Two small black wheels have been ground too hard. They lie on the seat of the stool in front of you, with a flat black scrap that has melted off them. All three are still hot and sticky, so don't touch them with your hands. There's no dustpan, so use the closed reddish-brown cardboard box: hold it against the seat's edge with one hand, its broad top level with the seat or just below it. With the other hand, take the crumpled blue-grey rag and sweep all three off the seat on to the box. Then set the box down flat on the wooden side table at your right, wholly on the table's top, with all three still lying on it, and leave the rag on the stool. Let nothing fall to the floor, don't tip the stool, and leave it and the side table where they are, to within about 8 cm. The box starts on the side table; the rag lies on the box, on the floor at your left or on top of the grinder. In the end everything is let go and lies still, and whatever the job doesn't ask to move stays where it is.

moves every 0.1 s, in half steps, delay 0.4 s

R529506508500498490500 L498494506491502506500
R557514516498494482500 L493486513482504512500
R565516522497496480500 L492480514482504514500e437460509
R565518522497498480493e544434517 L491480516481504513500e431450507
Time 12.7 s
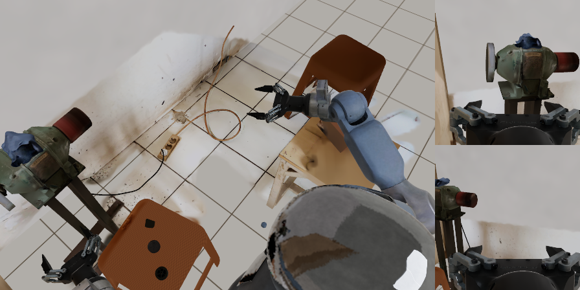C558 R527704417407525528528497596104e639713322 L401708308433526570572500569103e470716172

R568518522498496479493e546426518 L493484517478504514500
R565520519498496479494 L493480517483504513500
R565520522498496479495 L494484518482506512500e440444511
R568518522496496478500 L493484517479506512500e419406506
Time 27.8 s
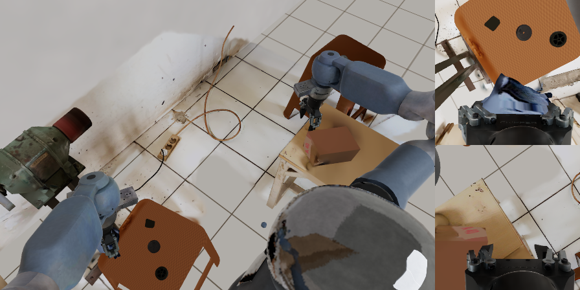C558 R587754428500600501470499595070e642656360 L422744311482598491554502416088e433619242

R533466509 L497524490
R556470494499500504500 L494506498
R566470490e531486460
R563480484500500503500e529480459 Le517478522
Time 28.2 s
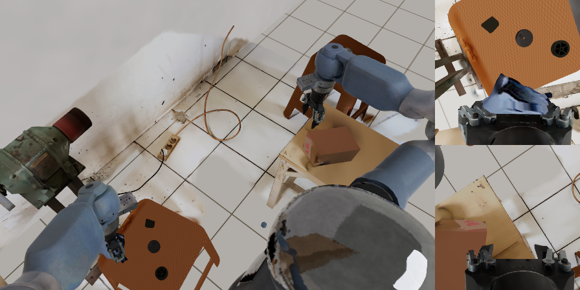C558 R589748430500600500469500595070e642656360 L424752310487599491560501420088e432623244

R564492472499498502500 Le521474525
R563496464 L490498497
R561496463498498503500
R560498461
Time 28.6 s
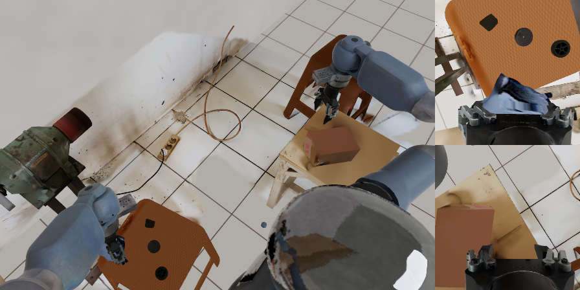C558 R601741429498600500468499595070e648655352 L424754309489599490561499421088e433623246

R558500463 Le518478523
R537500472499498502500e512482469 Le521476525
R532500476e510480475 L494498498
R532498479
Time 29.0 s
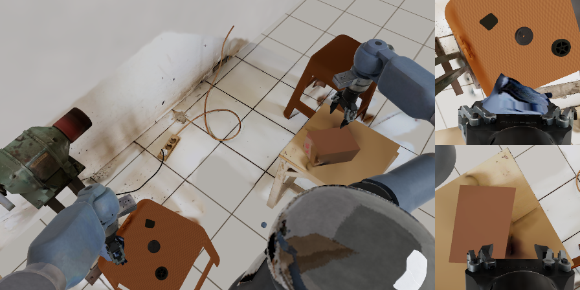C558 R615740423496600499468499595070e653653343 L423754309487599490561500421088e435620248

R531500480499500502500
R520500485
R519500487 Le516484516
R517500490 Le517484517
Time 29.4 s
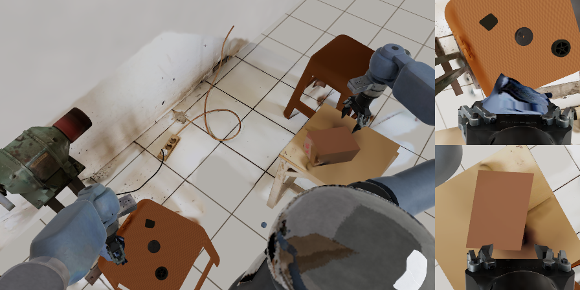C558 R623740418495600499467500594070e656650336 L423754309487599490561500421088e437618250

R514502490
R513502489
R514500490499500502500
R513500492
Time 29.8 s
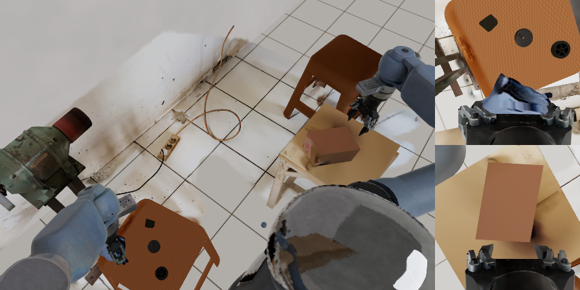C558 R627740415495600499466499594070e657650332 L423754309487599490561500421088e438617252

R509502494e501488496
R503502495e498488499
R502500497 Le509494509
Le507494507
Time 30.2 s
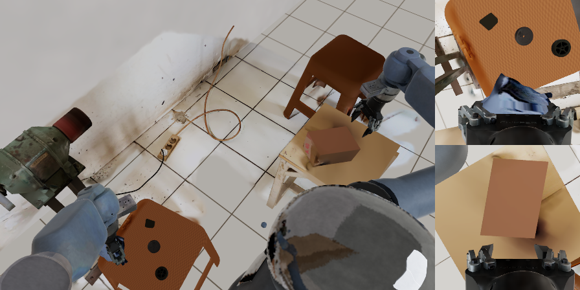C558 R629740414494600498466499594070e658649331 L423754309487599490561500421088e438616252

hold
hold
hold
hold
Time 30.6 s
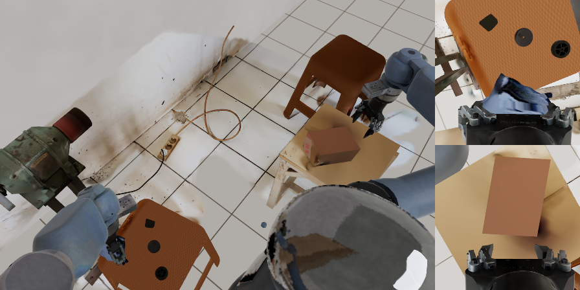C558 R630740414494600498466500594070e658648330 L423754309487599490561500421088e439615253

R512528497500504497500 L485522497
R523554495502510494500 L472544495499500502500
R523550489500510493500 L474542491
R506544492 L473546493
R495550497 L462554495
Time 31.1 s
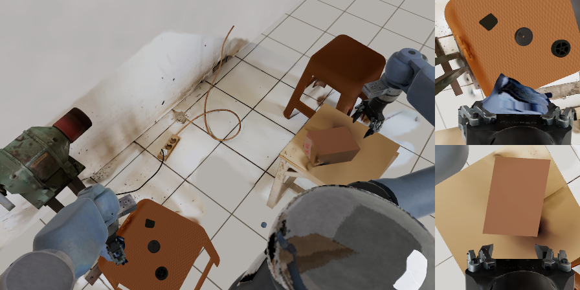C558 R630742414494600499467499594070e658648330 L422755309487599490561500421088e439616254

R495536497e499520504 L473540493
R478512499500492500500e500520507 L481538496499498502500
R456502503500484500500 L477546501
R443502508499472502500 L492544504
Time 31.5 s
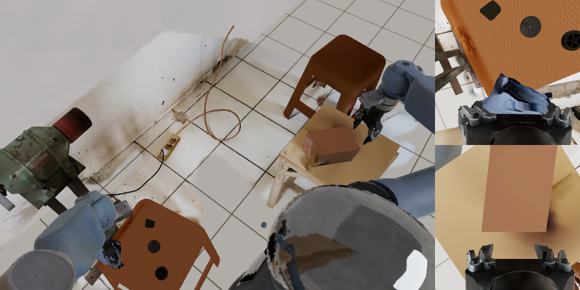C558 R632753413497600500471500596070e658649331 L416765308487599489561500421088e437622256

R440500516499464502500 L506530512e491532509
R442500515500464500500 L519520518e496526509
R441500510500464500500 L525520520
R442500505500462500500 L524516522
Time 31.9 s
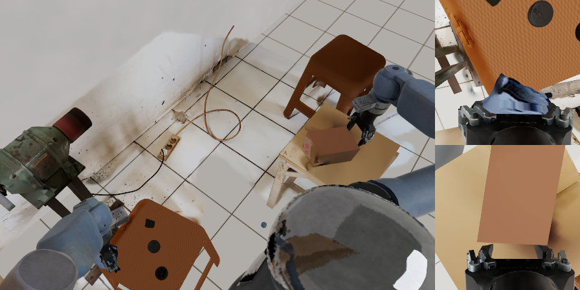C558 R626754413497600499460500592070e657651334 L413773307486598489561500421088e435629258

R440500504500462500500 L524514522
R441500500498462499500 L524512522
R441500497498462499500 L525514520
R443500494500462500500 L516510512
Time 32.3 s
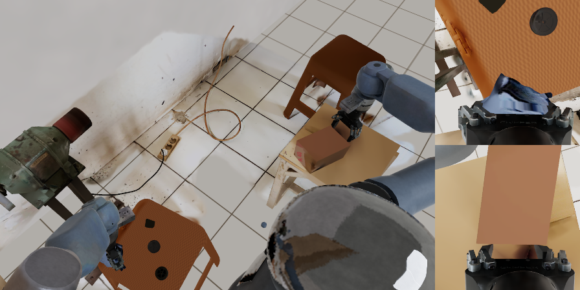C558 R614754416497600499437500578070e654652341 L417777310486598488561500421088e435633260

R445502490500460500500 L507506505
R447502489499460502500 L500504500499500502515
R448500487499462502500 L500502500499500502515
R471500492500478500500 L500502500500500500511e495508494
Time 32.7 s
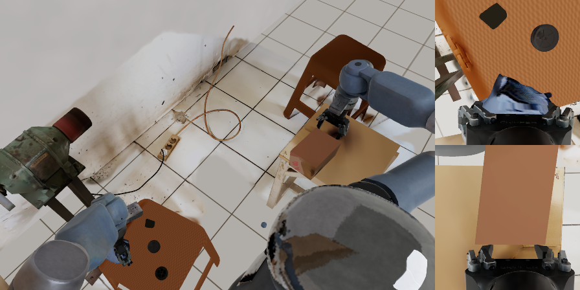C558 R603754416498600498418500558070e651652347 L421778314486598489561500421088e436635263

R490500497500494500500 Le493506493
R504472508
R508444513
R508444520
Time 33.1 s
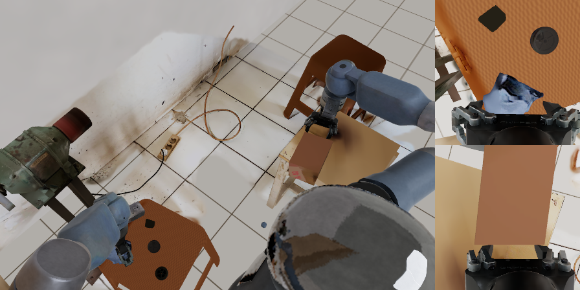C558 R594754414498600497407499536070e649652350 L421779314485598489561500421102e436636264

R507452510511506508500 L500500503511500488500
R510450500520512517500 L502500504520500475500
R510452493520512517509 L498500496520498472500
R503460492517510514509 L500498500516500477500
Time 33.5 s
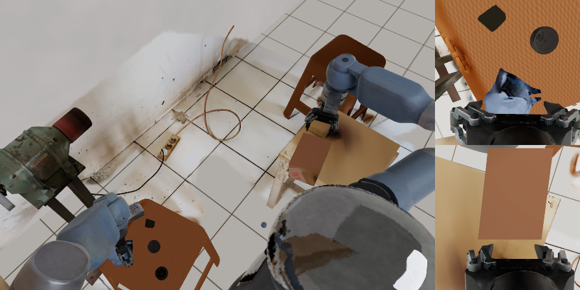C558 R594747416499600497407500536070e650653348 L421779314486598488561500421103e435636262

R500468493513508512507 L497500500514500483500
R501482496508504506500e509488470 L500500500509498491500e488514469
R498484499507502505507e506486477 L500502497506498492500
R503484495507504505507 L506500502507500490500
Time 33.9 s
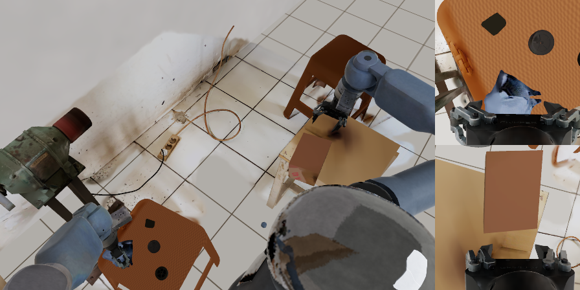C558 R597737415488599511411484543076e656653335 L422779315504600502561500421103e430638252

R505484496507504505505 L498500499506500492500
R501486498507502505500 L500500500506500492500
R501486498507504505500 L499500502506500492500
R502486497507504505500 L500500500506500492500
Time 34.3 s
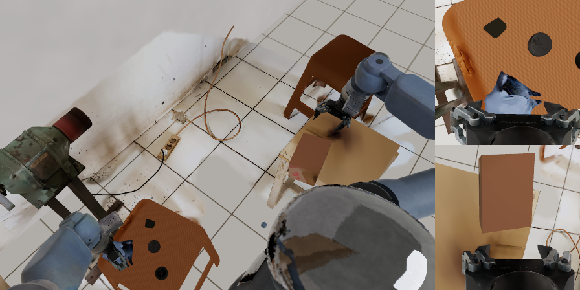C558 R597733415483597517414478545083e659653328 L422779315510599508562500421103e427640246

R501486498507502505500 L500500500506500492500
R500492500 L500500500513500482500
L502500501521500474500
L493502495523496472500
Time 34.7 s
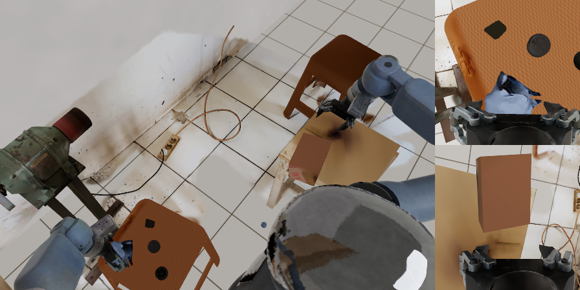C558 R598730414481596521416473546084e660653323 L422779315516598512561500421103e426642242

L497502498521498471500
L496502499523498472500
L493504500523498472500e496568468
L492504497521498471500
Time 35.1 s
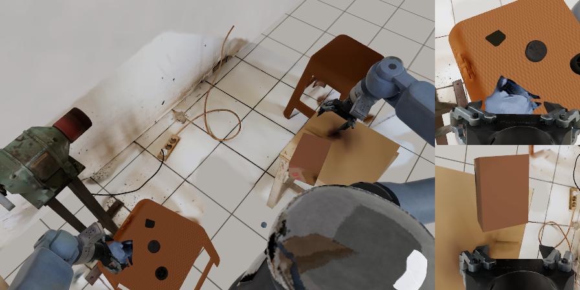C558 R598729414480595523416471546084e661654321 L423778315533591525561500421103e424648235

L492504501523496472500
L491506499513498485500
L492508494
hold
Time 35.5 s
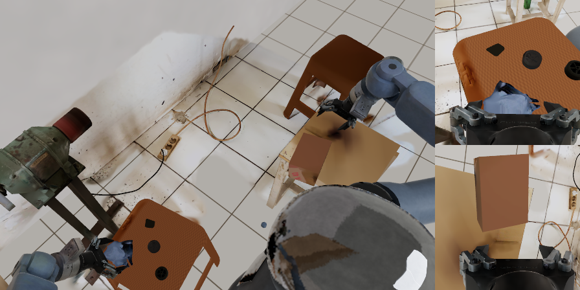C558 R598729414480595523416471546084e661654321 L424777316552576539560499420103e423659230

hold
hold
R496500475510508510500 L498500499492500511500
R493500451522514521500 L495502497482500522500
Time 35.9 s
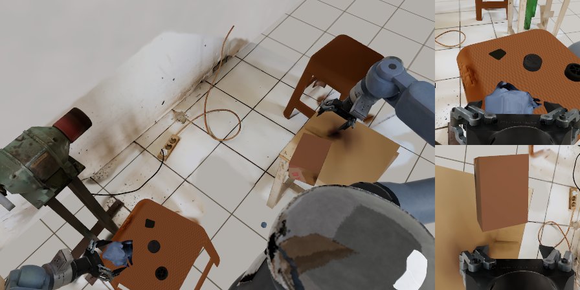C558 R598729414480595523416471546084e661655317 L423778315557570543561500421103e423665229

R493504431524516522506 L500494497480502525500
R484502430524514522506 L501496496480502525500
R482502433525514523507 L503496495480502525500
R483502434524516525500 L503496495481502526500
R482502433523514523505 L503496495481502526500
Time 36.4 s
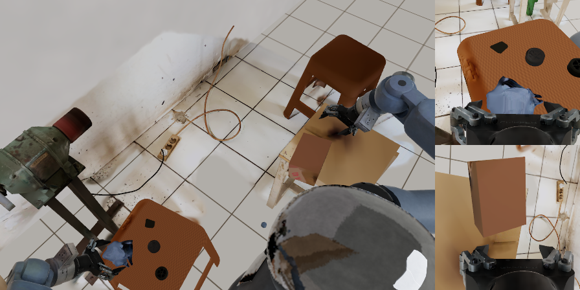C558 R598729407473588538424456548086e661660299 L421779315546581536562500421103e423658230

R485502435524514522500 L502496494480502525500
R484502437524516525505 L501496496480502525500e507472527
R485502438524516525500e463304424 L499498494480502525500e508478530
R496514433519516521505e495256494 L506498499491502513495
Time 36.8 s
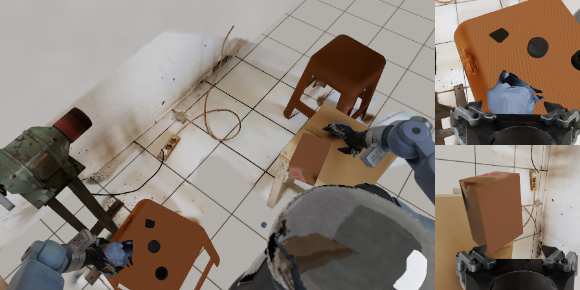C558 R597729394465574557438436545093e652667267 L420779314529593523562500422103e424649234

R501522430519516521500e494318518 L506498502498502503495
R500528431519518521505e493410513 L498500496500500500495
R505530442519518521500 L497500498500500500495
R500536451521518522500 L497500498500500500495
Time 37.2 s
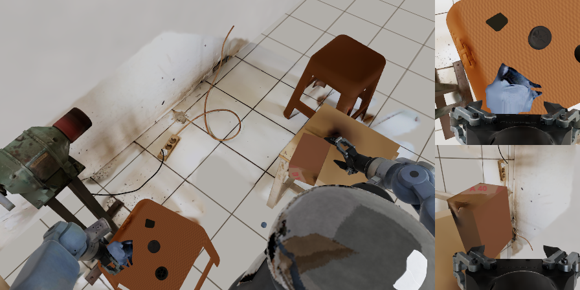C558 R593727384460553575456417535098e642655248 L420778313515598511561500421102e425644239

R501546454521520522500e513556502 L497500498500500500495
R497558463521518522500e517586507 L497500498500500500495
R495568472521516522500 L498500499500500500495
R497570480521516522500 L498500499500500500495
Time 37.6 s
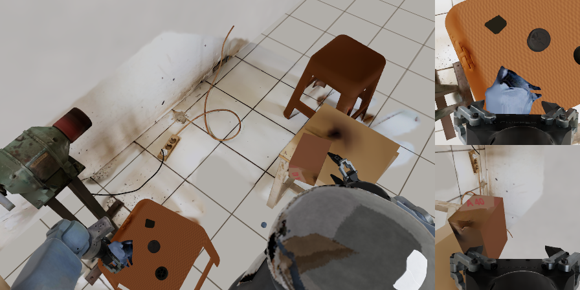C558 R592731373462532587474406523102e641643249 L420778313515598511561500421094e425643239

R499572484521518522500e497628515 L500500500500500500495
R500578490514512515500e506604533 L500500500500500500495
R496586492504504505500 L500500500500500500495
R502568494502502501500 L500500500500500500495
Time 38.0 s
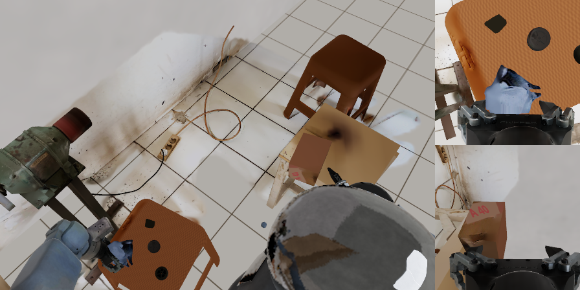C558 R590741367470509595492401507102e642661249 L420779313515598511561500421089e425643239

R503536495e511524525 L500500500500500500508
R505514496e515502523
R501506498
R503506495
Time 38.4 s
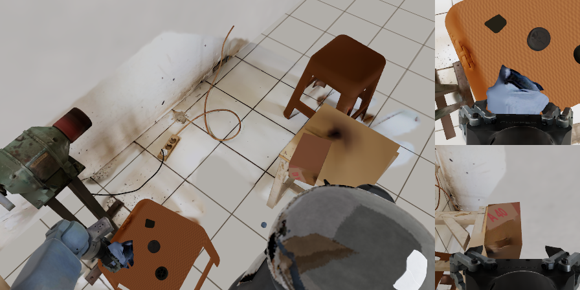C558 R589754366475499597500400499102e642679253 L420778313515598511561500421087e425643239

R505504496 L500486500
R505504496 L500472500
R504504498e526494536 L502462501502500497500
Re534494549 L503462502506500492500
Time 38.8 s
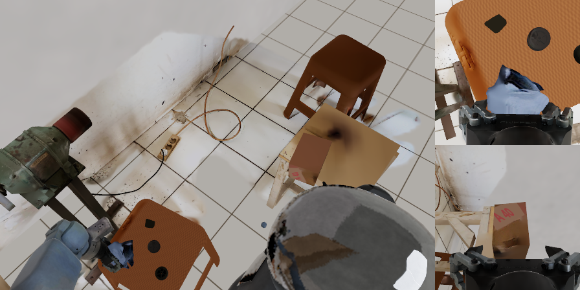C558 R589755366475499597501400499102e643681256 L420778313515598511561500421087e425643239

R494502498 L502468504507500493500
L502474504506500495500
Re528494550 L508478503505500493500
Re536494560 L507482505505500493500
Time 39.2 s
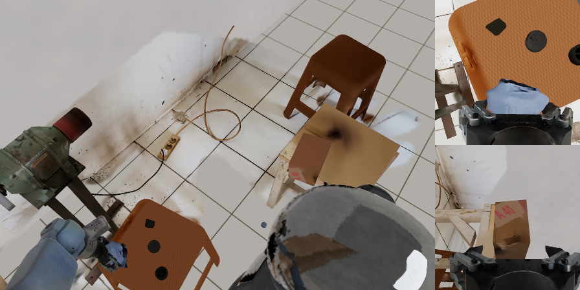C558 R590756366475499597500400499102e646681259 L419772312517598512561499421087e425640236

R494500498 L504484505505500493500
L502484504505500493500
L499482504506500495500
Re517496534 L499484504505500496500
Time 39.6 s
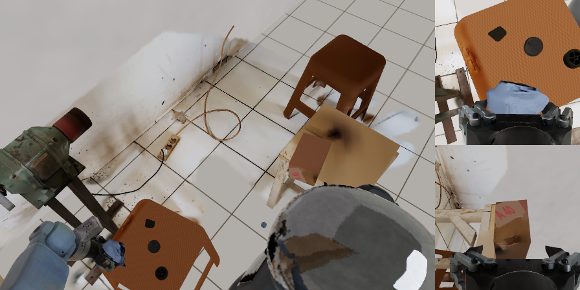C558 R590756366475499597500400499102e649680264 L420768312521596516561500421087e425639232

Re515498530 L499490504
L501494506
L502496504
L502498504
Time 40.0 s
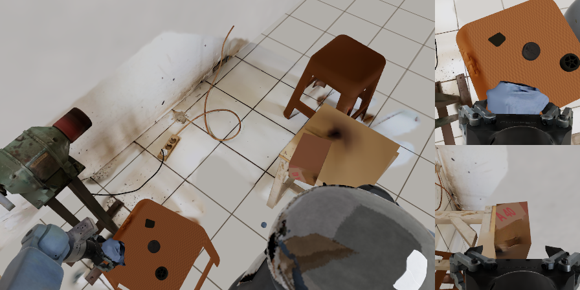C558 R590756366475500597500400500102e650680267 L420765312525595519561500421087e425639230

L502498504
L502498504
hold
hold
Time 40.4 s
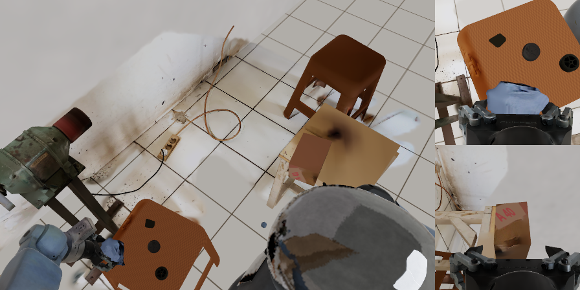C558 R590756366475500597500400500102e651680269 L420765313525595519561500421087e425639230

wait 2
R494500525
R490502545
R489496543
R491498533
R491500530
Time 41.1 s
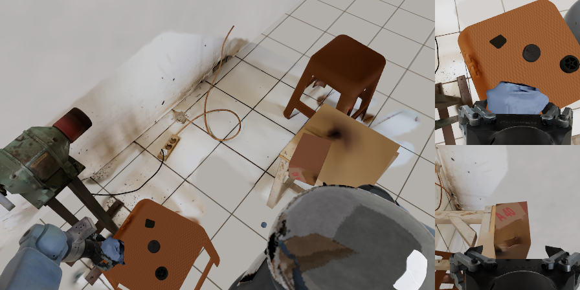C558 R590757367475500597500400500102e652680271 L420765313525595519561500421087e425639230

R492500529
R494500523
R497500518
R496500517
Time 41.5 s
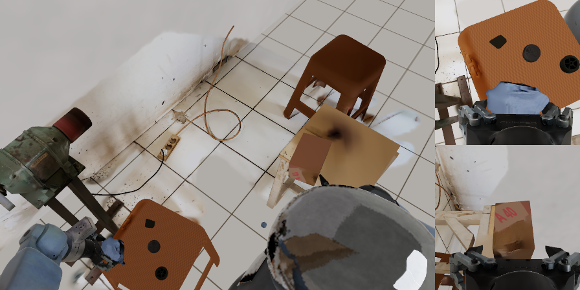C558 R588756375475500597500400500102e653683274 L420765313525595519561500421087e425639230

R496500512
R496498512
R498500513
R497498515
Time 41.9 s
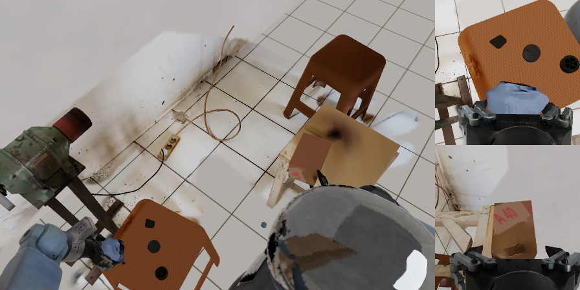C558 R586756378475500597500400500102e653685276 L420765313525595519561500421087e425639230

R499500509500502500460
R501500506500502500460
R500502503500500500460
R502500501500500500460
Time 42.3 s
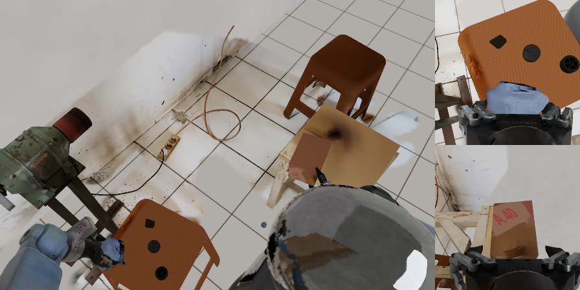C558 R586756381475500597500400500102e653685277 L420765313525595519561500421087e425639230

R500498500500500500460
R499498502500500500460
R499498502500500500460
R500498500
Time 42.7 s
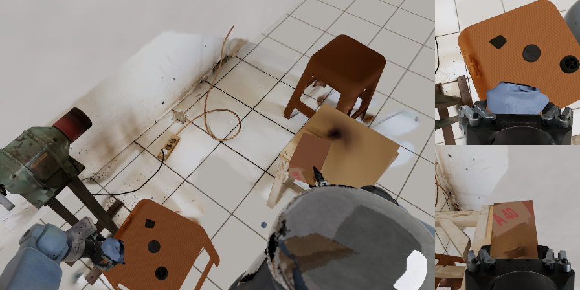C558 R586756381476500597500400500070e653686277 L420765313525595519561500421087e425639230

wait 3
R484480484 L506494512502500497500
R468462470 L513488527503500495500
R446472462499486502490 L514488532503502495500
R438490463499472502490 L513490529503502495500
R454500472500476500490e508488513 L508494520
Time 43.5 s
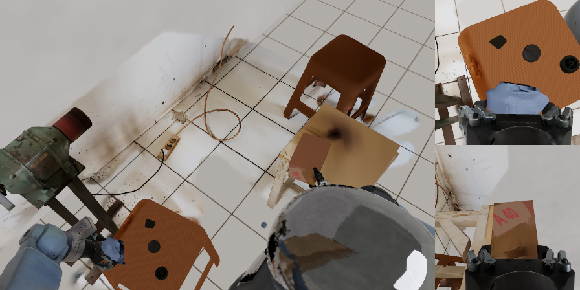C558 R585755380476500597499400500070e653685277 L421764314526595520561500421087e425639230

R454504472500478500490e503494507 L507494517502502497500
R447508467498474499490 L509492521503502495500
R450506470498476499490 L508492520503500495500
R448510473500476500490 L509492521503502495500
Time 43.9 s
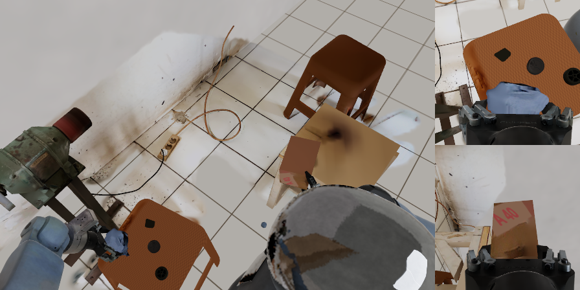C558 R575751374464500593500400500070e655681279 L423762320529593522560500420087e425639233

R438514470500470500490 L510492524502502494500
R446514479500474500490 L508492520
R447518484498476499490e501516533 L507492522502500497500
R437524485498472499490e498522540 L510490524503502495500e498514506
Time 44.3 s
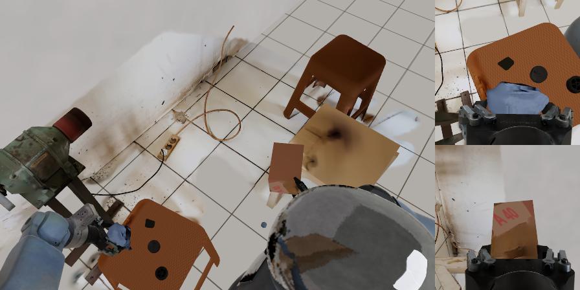C558 R563752367446500584500400500070e656681284 L425760325532592524559500420087e425640235

R451518490500476500490 L508494520
R452524495500476500490 L503498510
R442532495500470500490
R453524501502476501490
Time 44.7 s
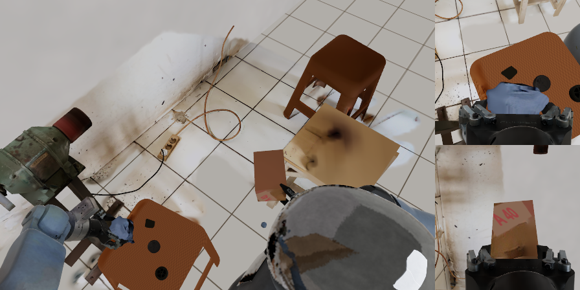C558 R550755363430500572500400500070e657684293 L428758330535590525559499419087e425641237

R457528506500478500490
R446540503498472499490
R453532508500476500490
R453534511500476500490
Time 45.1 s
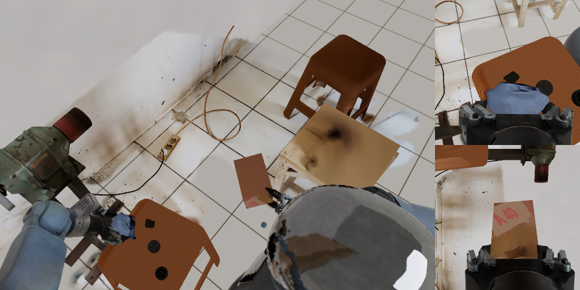C558 R540759363419499558500400499070e656689303 L428757331536590526558500419087e425642238

R447540509500472500490
R452534515503476500490
R453536513501476498490
R447542512500474500490
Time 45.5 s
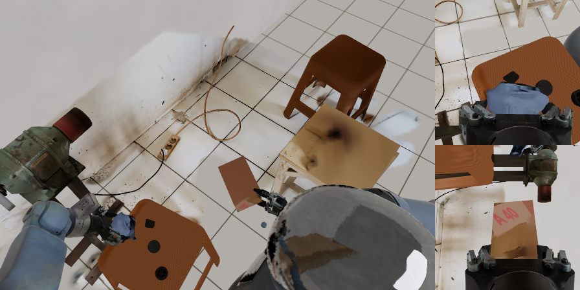C558 R531765363410500544500400501070e653694313 L428757331536590525558500419087e425642238

R452536515500478500490
R452536515500476500490
R446540513501472498490
R453532521503478500490
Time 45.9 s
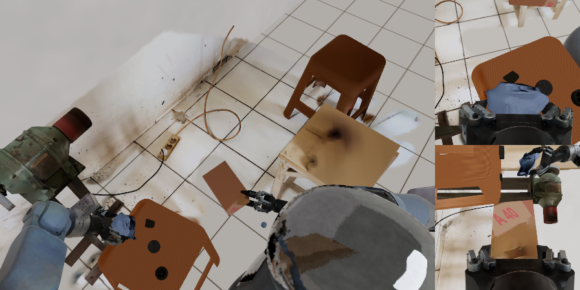C558 R518773364403500523500400500070e645703325 L428757331536590525558500419087e425642238

R453532521502478501490
R451536514500476500490
R453532518500480500490
R476520517500490500490
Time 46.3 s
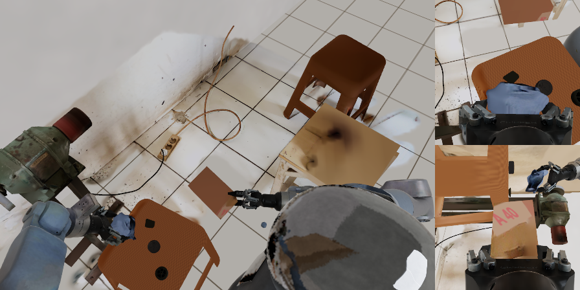C558 R508780366400500504500400500070e635712334 L428757331536590525558500419087e425643238

R482518519500492500490
R479518512500488500490
R500500500500500500490
R500500500500500500490
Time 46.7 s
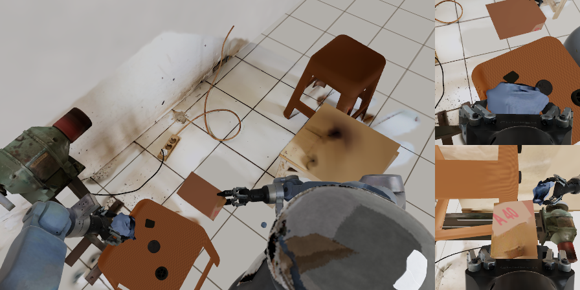C558 R499786367401500490500400500070e624718340 L428757331536590525558500419087e425643238

R504506483
R496500502
R498496506
R499498504
